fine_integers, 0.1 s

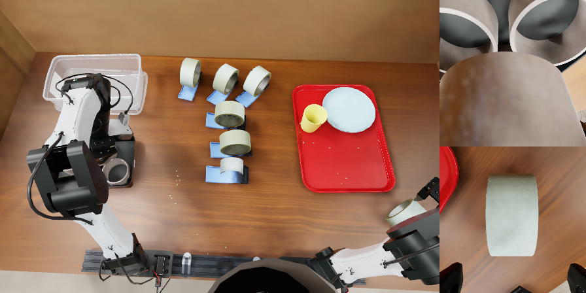R 166 -532 153, -3 0 -100, -76 -65 2, 72. L 300 394 136, -26 34 -90, -80 -60 0, 80. Camera 0 13 908, 39 2 -92, 5 -100 0
16564,-53166,15332,28483,-13016,-460,7189,29954,39396,13596,-25823,12928,5851,8018

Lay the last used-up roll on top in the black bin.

16732,-53063,15728,28578,-12994,-101,7278,29954,39396,13605,-25823,12927,5847,3996
